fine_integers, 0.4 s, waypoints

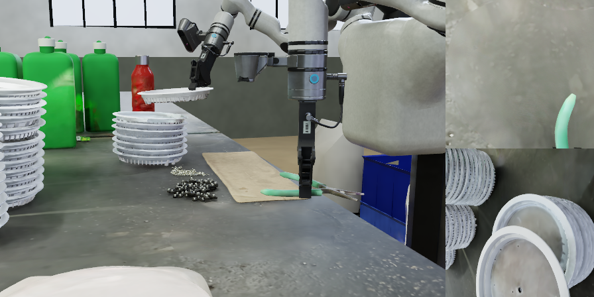R 367 -347 180, 45 54 -71, -46 -54 -70, 9. L 300 247 59, -1 -1 -100, -36 -93 1, 16. Camera 590 927 253, -23 -96 -18, -97 23 0
36689,-34744,18004,-22432,8145,-3269,895,30006,24676,5874,30830,-5664,-90,1637

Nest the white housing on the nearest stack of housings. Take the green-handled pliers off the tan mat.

42633,-35699,18262,-21999,9165,-3833,0,30028,26872,5818,30904,-5417,-69,0
